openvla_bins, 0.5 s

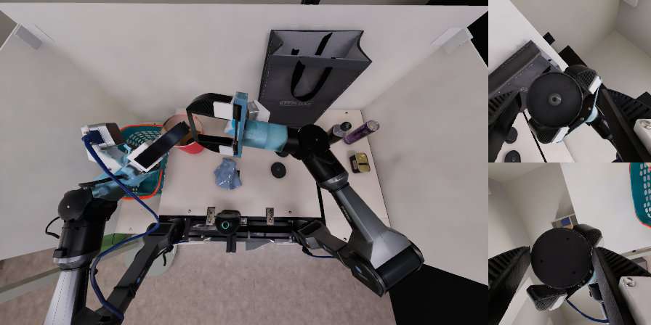R -103 -83 305, -98 -17 2, -8 57 82, 74. L -130 -72 290, 76 -65 5, 32 31 -90, 93. Camera 690, 0 -28 -96

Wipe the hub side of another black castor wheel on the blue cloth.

129 127 129 128 128 129 150 132 127 128 128 128 128 255
